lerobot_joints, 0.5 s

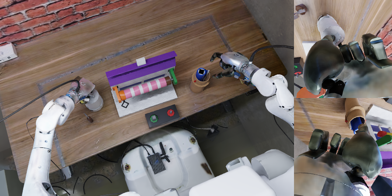R joints -97 -52 37 -144 -9 -31 32, 432 -310 230, 24 60 -76, -94 35 -2, 62, tips 37 -126 244, 38 -202 245, 32 -140 150, 53 -143 142, 67 -149 120. L joints -1 73 70 -95 31 -26 -18, 572 258 136, 1 -1 -100, 83 -56 1, 9, tips -3 156 233, -4 176 232, 4 149 142, 22 153 132, 41 163 118. Camera 101 162 1357, 28 -12 -95, -39 -92 0
{"right_j1.pos": -97.2, "right_j2.pos": -52.4, "right_j3.pos": 37.2, "right_j4.pos": -143.6, "right_j5.pos": -8.8, "right_j6.pos": -31.2, "right_j7.pos": 32.3, "right_grip.pos": 65, "right_thumb_x.pos": 37.3, "right_thumb_y.pos": -126.1, "right_thumb_z.pos": 243.6, "right_index_x.pos": 37.6, "right_index_y.pos": -202.2, "right_index_z.pos": 244.6, "right_middle_x.pos": 31.6, "right_middle_y.pos": -140.1, "right_middle_z.pos": 149.8, "right_ring_x.pos": 53.2, "right_ring_y.pos": -143.4, "right_ring_z.pos": 142.4, "right_little_x.pos": 67.0, "right_little_y.pos": -149.0, "right_little_z.pos": 119.6, "left_j1.pos": -0.8, "left_j2.pos": 73.2, "left_j3.pos": 70.1, "left_j4.pos": -95.1, "left_j5.pos": 30.6, "left_j6.pos": -25.9, "left_j7.pos": -18.5, "left_grip.pos": 10, "left_thumb_x.pos": -2.8, "left_thumb_y.pos": 155.5, "left_thumb_z.pos": 232.9, "left_index_x.pos": -3.7, "left_index_y.pos": 175.9, "left_index_z.pos": 232.1, "left_middle_x.pos": 4.1, "left_middle_y.pos": 149.4, "left_middle_z.pos": 142.3, "left_ring_x.pos": 22.1, "left_ring_y.pos": 153.2, "left_ring_z.pos": 132.1, "left_little_x.pos": 40.7, "left_little_y.pos": 162.5, "left_little_z.pos": 118.3}

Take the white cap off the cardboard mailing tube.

{"right_j1.pos": -90.8, "right_j2.pos": -63.3, "right_j3.pos": 28.4, "right_j4.pos": -134.3, "right_j5.pos": -7.6, "right_j6.pos": -21.7, "right_j7.pos": 31.6, "right_grip.pos": 64, "right_thumb_x.pos": 37.3, "right_thumb_y.pos": -126.1, "right_thumb_z.pos": 243.6, "right_index_x.pos": 37.6, "right_index_y.pos": -202.2, "right_index_z.pos": 244.6, "right_middle_x.pos": 31.6, "right_middle_y.pos": -140.1, "right_middle_z.pos": 149.8, "right_ring_x.pos": 53.2, "right_ring_y.pos": -143.4, "right_ring_z.pos": 142.3, "right_little_x.pos": 67.0, "right_little_y.pos": -149.0, "right_little_z.pos": 119.6, "left_j1.pos": -1.5, "left_j2.pos": 75.5, "left_j3.pos": 69.2, "left_j4.pos": -97.7, "left_j5.pos": 28.9, "left_j6.pos": -26.1, "left_j7.pos": -19.6, "left_grip.pos": 42, "left_thumb_x.pos": -8.3, "left_thumb_y.pos": 142.8, "left_thumb_z.pos": 239.1, "left_index_x.pos": -7.6, "left_index_y.pos": 190.4, "left_index_z.pos": 237.2, "left_middle_x.pos": 4.1, "left_middle_y.pos": 149.4, "left_middle_z.pos": 142.3, "left_ring_x.pos": 22.1, "left_ring_y.pos": 153.1, "left_ring_z.pos": 132.1, "left_little_x.pos": 40.7, "left_little_y.pos": 162.5, "left_little_z.pos": 118.3}
